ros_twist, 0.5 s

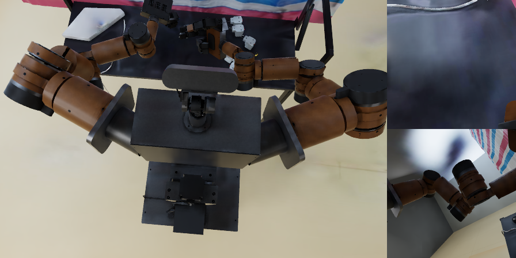R 441 78 209, -21 93 31, -17 -35 92, 75, tips -94 -69 153, -120 -146 156, -97 -166 152, -37 -90 43, -19 -109 36. L 612 212 82, 10 10 -99, 86 49 14, 54, tips -93 71 151, -115 138 150, -80 144 150, -36 90 44, -19 109 34. Camera -296 -2 1281, 27 1 -96, 8 -100 1

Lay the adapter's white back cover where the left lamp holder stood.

right_twist: {linear: {x: 0.000, y: 0.000, z: 0.000}, angular: {x: 0.00, y: 0.00, z: 0.00}}
right_gripper: {position: 0.074}
right_thumb: {thumb_x: 0.000, thumb_y: 0.000, thumb_z: 0.000}
right_index: {index_x: 0.000, index_y: 0.000, index_z: 0.000}
right_middle: {middle_x: 0.000, middle_y: 0.000, middle_z: 0.000}
right_ring: {ring_x: 0.000, ring_y: 0.000, ring_z: 0.000}
right_little: {little_x: 0.000, little_y: 0.000, little_z: 0.000}
left_twist: {linear: {x: -0.043, y: 0.094, z: -0.070}, angular: {x: 0.55, y: 0.40, z: 0.14}}
left_gripper: {position: 0.053}
left_thumb: {thumb_x: 0.000, thumb_y: 0.000, thumb_z: 0.000}
left_index: {index_x: 0.000, index_y: 0.000, index_z: 0.000}
left_middle: {middle_x: 0.000, middle_y: 0.000, middle_z: 0.000}
left_ring: {ring_x: 0.000, ring_y: 0.000, ring_z: 0.000}
left_little: {little_x: 0.000, little_y: 0.000, little_z: 0.000}
